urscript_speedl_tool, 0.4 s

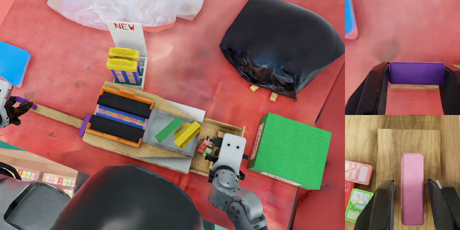R 136 736 87, 18 80 57, 96 -1 -29, 23. L -401 736 223, 21 77 60, 94 0 -34, 34. Camera 788, 0 97 25, 100 0 0

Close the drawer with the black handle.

speedl(in_tool([0.024, 0.043, -0.105, 0.39, 0.13, -0.47]), a=5) # right
rq_move(207) # right
speedl(in_tool([0.064, -0.011, -0.054, 0.01, 0.00, -0.01]), a=5) # left
rq_move(181) # left
